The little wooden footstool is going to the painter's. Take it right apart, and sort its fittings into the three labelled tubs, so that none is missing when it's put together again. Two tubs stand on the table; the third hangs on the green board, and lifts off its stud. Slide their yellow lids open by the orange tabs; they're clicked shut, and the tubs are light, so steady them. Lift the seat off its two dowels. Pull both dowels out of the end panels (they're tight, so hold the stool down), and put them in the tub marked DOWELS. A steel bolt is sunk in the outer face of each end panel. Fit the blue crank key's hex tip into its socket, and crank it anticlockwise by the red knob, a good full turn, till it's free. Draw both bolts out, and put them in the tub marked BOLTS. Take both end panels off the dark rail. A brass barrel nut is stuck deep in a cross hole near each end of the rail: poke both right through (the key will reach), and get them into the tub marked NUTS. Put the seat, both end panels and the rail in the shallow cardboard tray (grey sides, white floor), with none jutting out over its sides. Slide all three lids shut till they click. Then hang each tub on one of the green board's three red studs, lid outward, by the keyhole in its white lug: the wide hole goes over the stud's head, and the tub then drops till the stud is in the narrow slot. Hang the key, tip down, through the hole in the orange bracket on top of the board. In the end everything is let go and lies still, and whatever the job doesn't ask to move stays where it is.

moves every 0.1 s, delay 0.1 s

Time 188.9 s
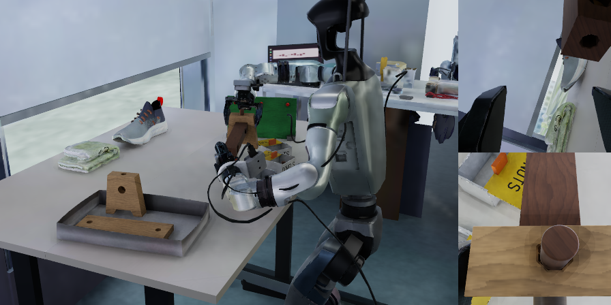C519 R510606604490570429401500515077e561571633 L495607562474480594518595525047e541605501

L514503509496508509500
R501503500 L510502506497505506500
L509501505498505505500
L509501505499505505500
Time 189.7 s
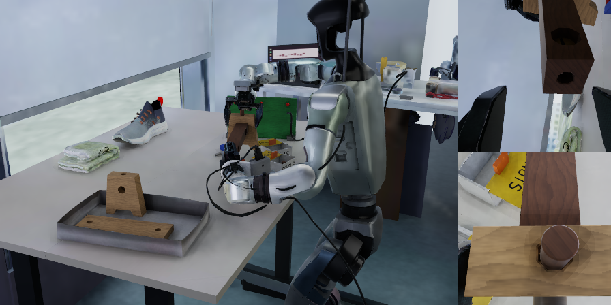C519 R510607604490570429401501515077e561569633 L502609566489485598504599516047e539606503

L505499503500503502500
L503499502e498497497
L503500501
L502500501
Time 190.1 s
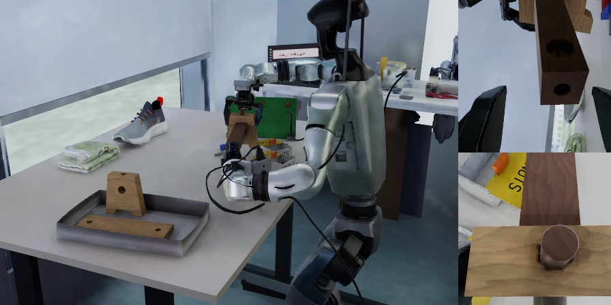C519 R510607604490570429401501514077e561569633 L503609567492486599501599514047e539606503

L502498501
L502499501
hold
hold
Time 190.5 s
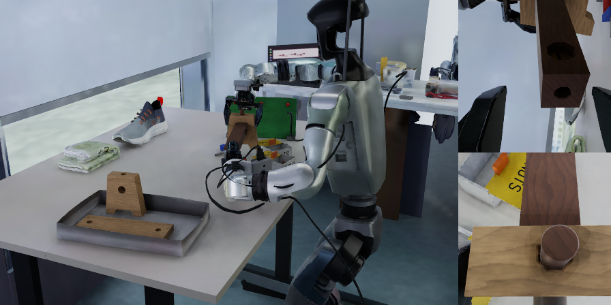C519 R510606604490570429401501514077e561569633 L503609567492485599502599515047e539606502

hold
hold
hold
L494505496503503501500
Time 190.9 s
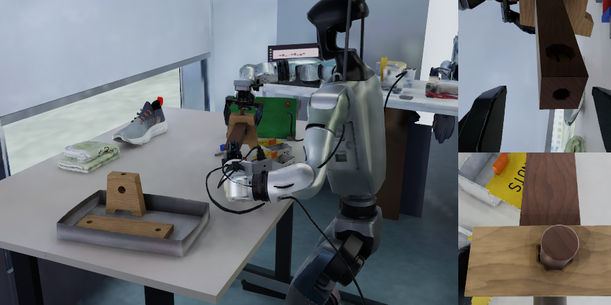C519 R510606604490570429401500514077e561569633 L503609567492485599502599515047e538605503

L488510493505506502500
L490516494501505501500
L497515495498503499500
L503506507
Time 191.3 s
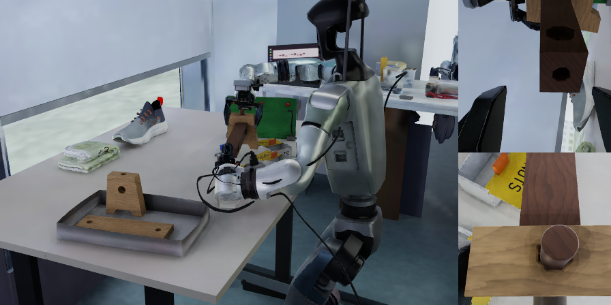C519 R510606604490570429401500514077e561569633 L501610566498479598501598521047e533605506

L504500518
L504495519
L502495513
L502497510
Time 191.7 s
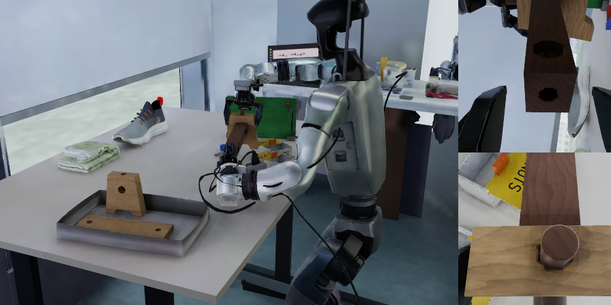C519 R510606604490570429401500514077e561569633 L502611570498480598501598520047e533606507

L502497510
L501497507
L500498503
L500499502500500501460
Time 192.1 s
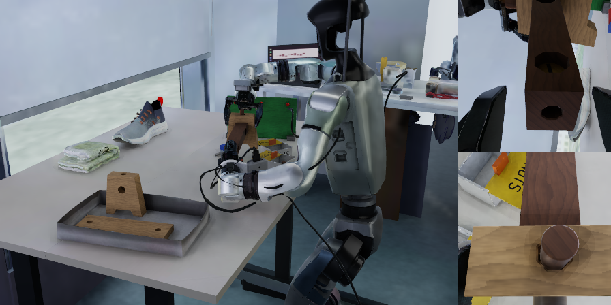C519 R510606604490570429401500514077e561569633 L503610573498480598502598520047e534607508

L500500501500500501460
L500500501500500500467
L500500501500500500473
L500500501500500500473
